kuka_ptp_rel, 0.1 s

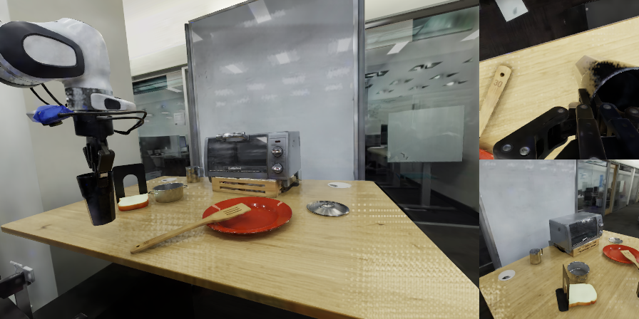R joints 6 -24 1 -165 11 144 7, 345 55 156, 1 11 -99, 17 98 11, 6. Camera 86 -478 250, 87 47 -13, 47 -88 -7

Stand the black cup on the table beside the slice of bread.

PTP_REL {A1 -0.05, A2 2.34, A3 -0.10, A4 1.83, A5 0.03, A6 0.46, A7 -0.18}
GRIP(0.0)
